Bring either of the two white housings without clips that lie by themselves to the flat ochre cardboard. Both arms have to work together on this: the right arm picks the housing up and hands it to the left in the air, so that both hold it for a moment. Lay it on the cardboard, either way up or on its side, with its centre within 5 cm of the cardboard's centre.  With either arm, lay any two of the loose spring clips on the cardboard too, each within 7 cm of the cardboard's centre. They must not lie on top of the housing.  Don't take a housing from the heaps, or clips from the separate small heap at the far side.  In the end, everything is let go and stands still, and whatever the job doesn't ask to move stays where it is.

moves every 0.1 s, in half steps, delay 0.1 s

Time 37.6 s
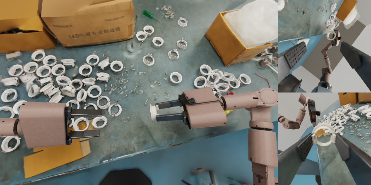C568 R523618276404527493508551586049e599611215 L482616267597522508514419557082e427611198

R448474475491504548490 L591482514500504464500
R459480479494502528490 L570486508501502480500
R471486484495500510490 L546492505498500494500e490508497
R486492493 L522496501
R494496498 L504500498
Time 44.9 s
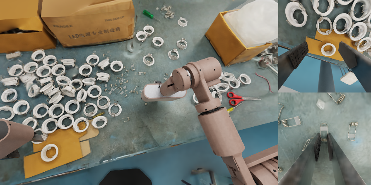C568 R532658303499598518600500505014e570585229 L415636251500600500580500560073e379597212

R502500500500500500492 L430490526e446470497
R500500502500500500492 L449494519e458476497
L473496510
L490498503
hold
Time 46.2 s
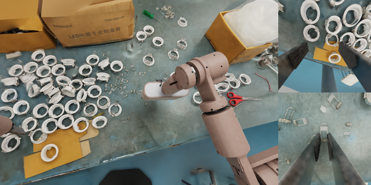C568 R531652302499598519600500506014e571584230 L402634256500600500579500561073e369592211

R408456440517460513490
R393480423517454515490
R385492421519452515490e508552466
R383498418519452515490e508544468
R383498418519450515490
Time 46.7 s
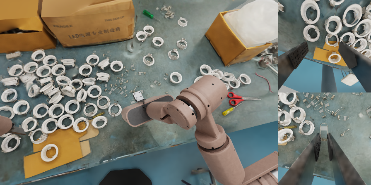C568 R504641285477593530589508544015e572596222 L402634256500600500579500561073e369592211

R385498421519452515490
R383498418519452515490
R383496418519452515490
R383496418519452515490
R383500416519452515490e493510484
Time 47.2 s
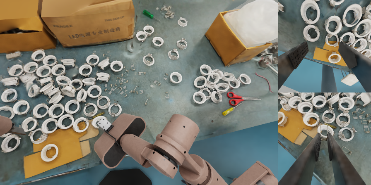C568 R474640266452582530560506580015e570604214 L402634256500600500579500561073e369592211

R383504416519452517490e491506487
R398524429513464511490
R412542438508478506490
R443556458504490504490
R471562476
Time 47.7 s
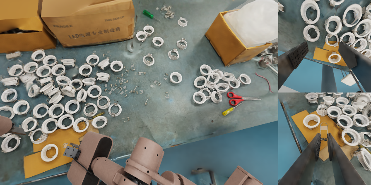C568 R448646248435573522531499595015e566607209 L402634256500600500579500561073e369592211

R493552492e506506496
R500538498e510500507
R500518502500500500514
R502506500500500500511
hold
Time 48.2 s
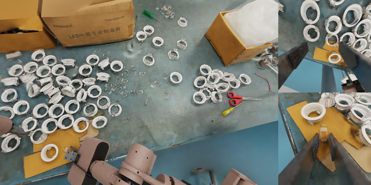C568 R446656246435573521531500595023e566609207 L402634256500600500579500561073e369592211

hold
hold
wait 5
R504484498
R510468497
R532446506498504498500
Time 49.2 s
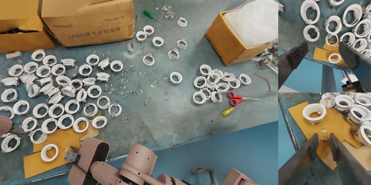C568 R446654245435573521530500595025e567609208 L402634256500600500579500561073e369592211

R551430513498506498500
R578438539494518494500
R600452560489532489500e539474545
R609470575487538487500e539472545
R611482583489538487500
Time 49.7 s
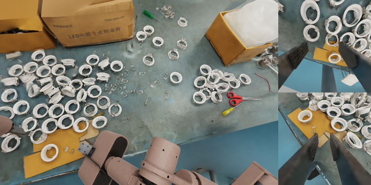C568 R465640253443578526547505588025e573605215 L402634256500600500579500561073e369592211

R613492583487538487504
R611492583487538487500
R611494585487540487500
R611494585485540487500
R613494583485540487500
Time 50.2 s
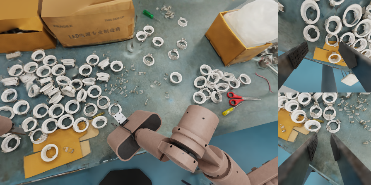C568 R493638274463587532575508566029e581598223 L402634256500600500579500561073e369592211

R611492583487540487500
R611492583487538487500
R611492581485538489500
R613492581485540489500
R613494581485540487500
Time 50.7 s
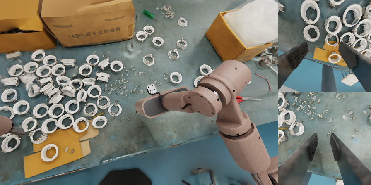C568 R519637292482594529592506538029e584589230 L402634256500600500579500561073e369592211

R605502579487536489500
R597510574489532491500
R569528550494520494500
R542542531498508498500
R519546513
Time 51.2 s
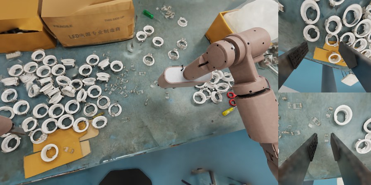C568 R545640312498597522600500508029e585575237 L402634256500600500579500561073e369592211

R508546503
R500526500
R500508498
hold
hold
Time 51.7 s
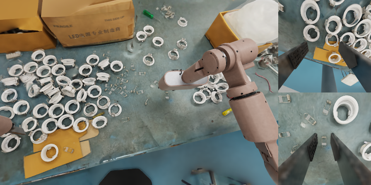C568 R547648312498598521600500508029e585578236 L402634256500600500579500561073e369592211

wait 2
R500514500
R500528500502500500500
R500538500504502500500
R500546500504502500500
R500540500
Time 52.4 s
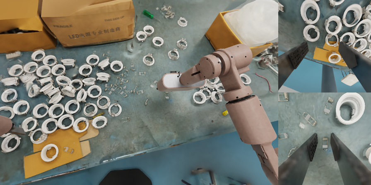C568 R546653313498597524600500507029e585580235 L402634256500600500579500561073e369592211

R500532498502502500500
R500516498502502500477
R500506498500500498477
R500500500500500500492
R500500500500500500493
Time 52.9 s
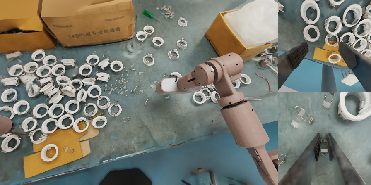C568 R547658313498597525600500506014e586584233 L402634256500600500579500561073e369592211

R500500500500500500493
hold
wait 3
R500484500
R500468500
R486446493502496500490
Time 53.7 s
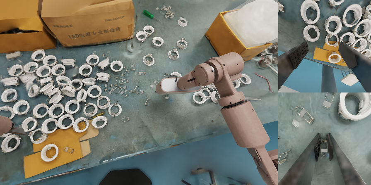C568 R546657312498597525600500507014e586584233 L402634256500600500579500561073e369592211

R473428488502494502490
R436436472508482506490
R407450456513470511490
R391474443513462511490
R386486441515462511490
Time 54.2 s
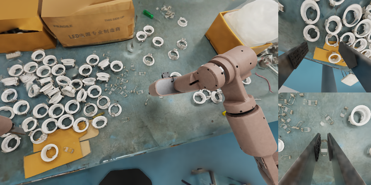C568 R532641306489595531597504523014e586585233 L402634256500600500579500561073e369592211

R382494438515462513490
R380496436513460513490
R380496436513462511490
R380494438515462513490
R380494436515462513490
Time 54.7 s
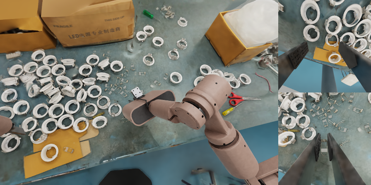C568 R505639293470589536585507552014e583593227 L402634256500600500579500561073e369592211

R380496436515462513490e464526472
R378494436515462513490
R380494436513462513490
R380492436513462513490
R380494436513462513490
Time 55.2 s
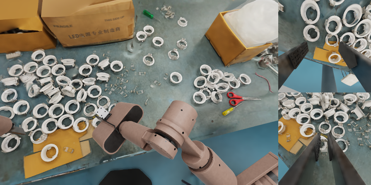C568 R470637276446578533557505582014e573599220 L402634256500600500579500561073e369592211

R378500434513462513490
R380506434513464513490
R397526443507478508490
R413542452502490504490e449490479
R446552469e469494486
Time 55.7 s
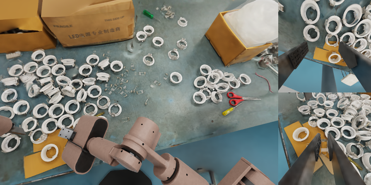C568 R442641261432570523532500595014e562599215 L402634256500600500579500561073e369592211

R475556484
R492546496
R498534496
R498516498500500500514
R498504498500500500511
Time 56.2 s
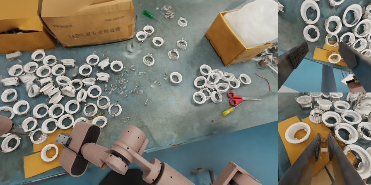C568 R437651259431569523531499595014e558600212 L402634256500600500579500561073e369592211

hold
hold
hold
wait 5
R504488500
R508474499
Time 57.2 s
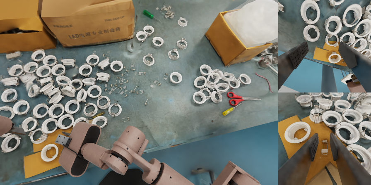C568 R437652258431569522531500595025e558600212 L402634256500600500579500561073e369592211

R518456497
R528446496
R540448495
R548456495e550494531
R559464494e560496532
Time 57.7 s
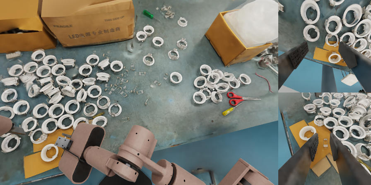C568 R443640256431569522531501595025e565600215 L402634256500600500579500561073e369592211

R568466494
R575474493
R577480493
R560490496
R544496497
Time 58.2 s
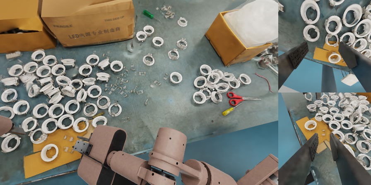C568 R459633253431569522530499595025e579601220 L402634256500600500579500561073e369592211

R522498499
R508500501
hold
hold
hold
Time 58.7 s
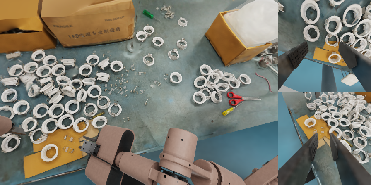C568 R463632253431569522530499595025e584602221 L402634256500600500579500561073e369592211

hold
hold
hold
hold
hold
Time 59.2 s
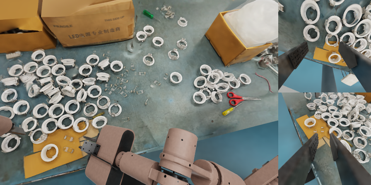C568 R464632253431569522530499595025e584602221 L402634256500600500579500561073e369592211

hold
hold
hold
hold
hold
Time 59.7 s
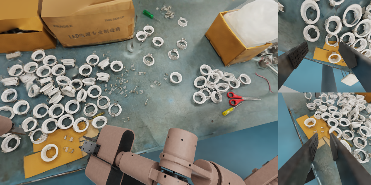C568 R464632253431569522530499595025e584602221 L402634256500600500579500561073e369592211

done
